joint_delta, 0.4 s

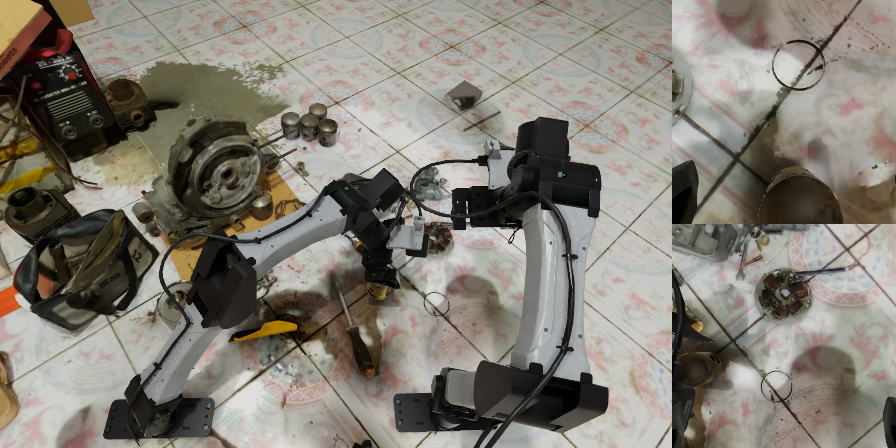R joints -13 77 97 -83 -6 -11, 275 -323 312, 47 0 -88, 0 -100 0, 98. L joints -52 136 127 -57 28 46, 276 -202 128, -16 -57 -80, -97 24 2, 98. Camera -132 -38 875, 57 -3 -82, -2 -100 2

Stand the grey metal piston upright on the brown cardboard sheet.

L519442366576499492500
